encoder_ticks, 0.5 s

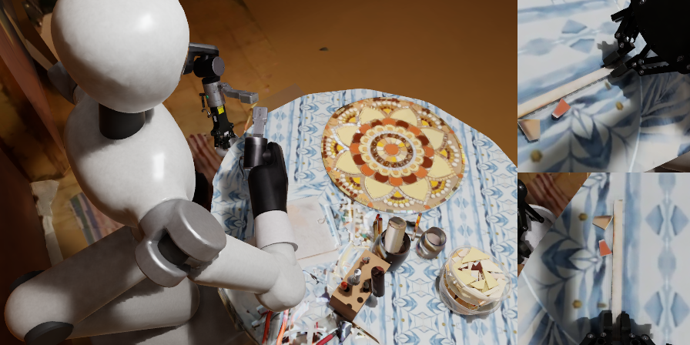R joints 36 13 -71 -90 60 58 -26, 358 113 14, 29 40 -87, 81 -58 0, 8. L joints -24 54 49 -76 -21 25 -68, 310 240 -14, -14 -60 -79, -85 -34 41, 5. Camera -46 -569 1208, 27 46 -85, 86 -51 0
2461,2201,1238,1027,2726,2704,1751,8,1774,2660,2605,1181,1813,2334,1278,5

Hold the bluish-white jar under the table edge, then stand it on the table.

2464,2187,1207,1014,2770,2692,1697,0,1722,2652,2648,1222,1809,2311,1263,0
